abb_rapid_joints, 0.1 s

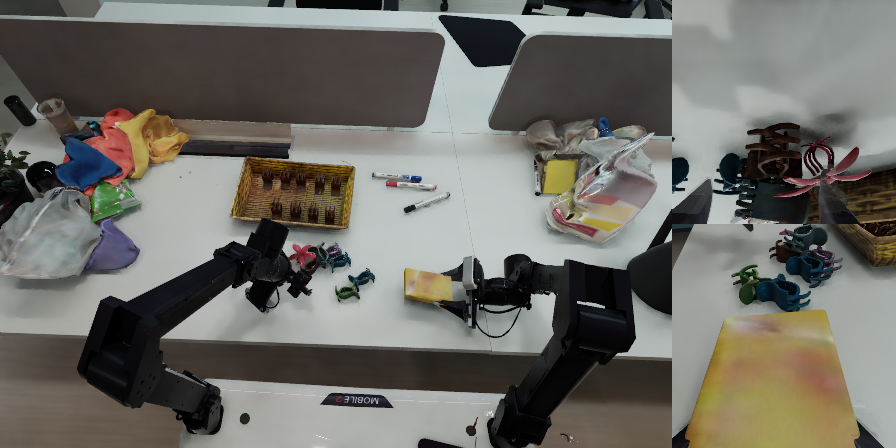R joints -10 105 47 -35 -74 -94, 287 -181 52, 14 95 -29, 99 -16 -2, 60. L joints -23 82 49 -27 7 -164, 307 145 60, 36 -32 -87, 65 76 -1, 45. Camera -113 45 896, 56 2 -83, 5 -100 1
T_ROB_R: MoveAbsJ [-10.2,104.9,46.5,-34.7,-74.2,-94.5], vmax, fine, tool0;
T_ROB_R: g_MoveTo 60.2;
T_ROB_L: MoveAbsJ [-23.2,82.0,49.3,-27.3,6.9,-164.2], vmax, fine, tool0;
T_ROB_L: g_MoveTo 45.0;

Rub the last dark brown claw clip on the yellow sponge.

T_ROB_R: g_MoveTo 21.0;
T_ROB_L: MoveAbsJ [-24.0,89.7,49.9,-20.7,6.8,-164.4], vmax, fine, tool0;
T_ROB_L: g_MoveTo 45.2;
